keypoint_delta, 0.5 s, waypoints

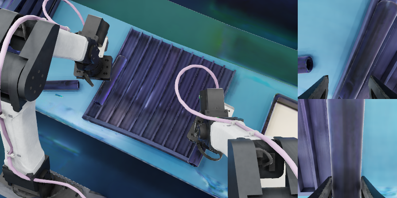R 162 861 189, 8 98 17, 88 1 -47, 31. L -154 863 386, 2 98 18, 100 -1 -8, 46. Camera 959, 0 94 33, 100 0 0

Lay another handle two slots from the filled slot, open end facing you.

R440497546512500496493499506 L480494496488501519481499485
